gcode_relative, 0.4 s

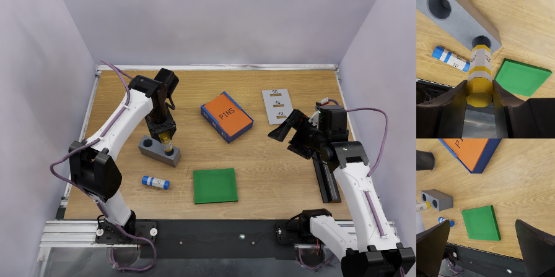R 248 -209 218, 66 36 -66, -19 -77 -61, 86. L 283 174 180, 15 6 -99, 37 -93 0, 30. Camera -172 17 979, 49 1 -87, 0 -100 -1

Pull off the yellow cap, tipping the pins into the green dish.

T1 G91 G1 X-12.5 Y55.6 Z-11.7 A18.6 B21.5 C4.6 S75.1
T2 G91 G1 X-14.1 Y-72.7 Z-14.5 A-19.4 B-14.2 C0.2 S0.0
